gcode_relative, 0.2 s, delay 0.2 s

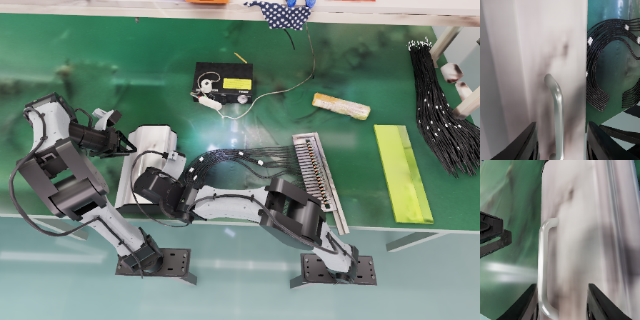R 234 279 134, 68 55 -49, 6 -71 -71, 35. L 293 359 155, 16 -59 -79, -5 -81 59, 35. Camera -100 9 865, 47 2 -89, 4 -100 0

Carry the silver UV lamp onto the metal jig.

T1 G91 G1 X-0.1 Y3.7 Z-1.6 A0.6 B0.2 C-0.2 S34.6
T2 G91 G1 X-0.3 Y0.2 Z-1.3 A-0.2 B0.0 C0.0 S34.2
